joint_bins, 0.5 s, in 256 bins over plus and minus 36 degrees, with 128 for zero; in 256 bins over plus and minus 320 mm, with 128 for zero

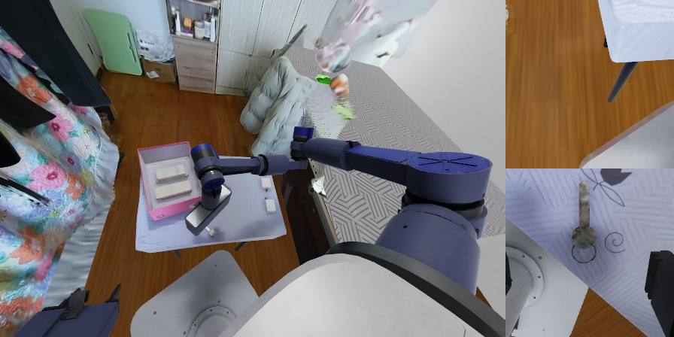R joints -23 72 22 -110 50 107 62, 356 -164 118, -1 -1 -100, 26 -96 0, 50. L joints 73 77 -32 -125 16 75 -27, 346 160 117, 54 -34 -77, -53 -85 1, 82. Base. Head -40 62. Camera 205 -47 745, 31 -51 -80, -59 -76 25

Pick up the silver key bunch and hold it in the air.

169 80 110 161 172 84 79 157 128 128 128 128 128 128 128 255 128 128 128 128 128
